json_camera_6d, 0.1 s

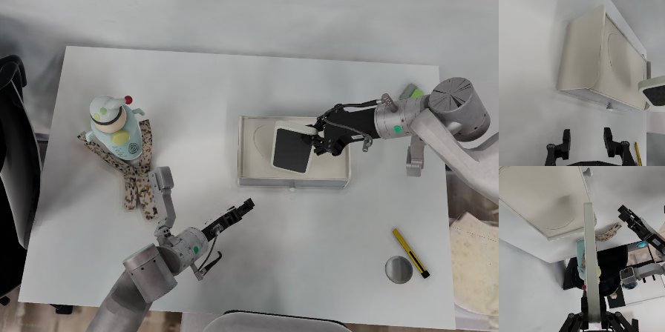R 107 -55 883, -75 10 65, -26 86 -43, 13. L -21 87 1029, 56 -36 75, 66 -36 -66, 44. Camera 1081, 0 -30 -95
{"right": {"position": [0.107, -0.055, 0.883], "rotation": [0.607, 0.492, 0.624, -0.259, 0.865, -0.430], "gripper": 0.013}, "left": {"position": [-0.021, 0.087, 1.029], "rotation": [-0.504, -0.863, -0.038, 0.659, -0.356, -0.663], "gripper": 0.044}}

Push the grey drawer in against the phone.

{"right": {"position": [0.115, -0.031, 0.877], "rotation": [0.636, 0.340, 0.693, -0.113, 0.929, -0.352], "gripper": 0.000}, "left": {"position": [0.028, 0.086, 1.018], "rotation": [-0.416, -0.904, -0.096, 0.732, -0.271, -0.625], "gripper": 0.038}}
